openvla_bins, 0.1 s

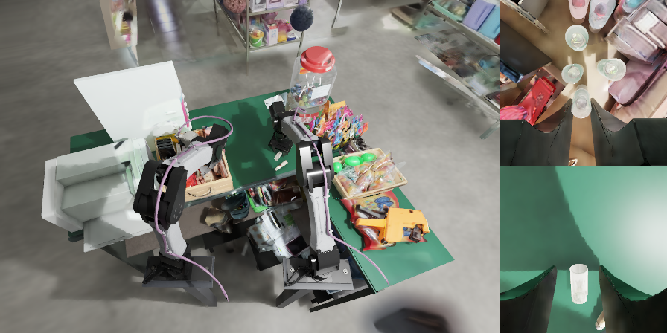R 130 -65 1134, 16 26 95, 86 43 -26, 43. L -189 7 1010, -49 9 87, 64 -65 42, 17. Camera 937, 2 -54 -84

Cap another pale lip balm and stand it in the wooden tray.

128 128 128 128 128 128 127 128 128 128 128 128 128 0
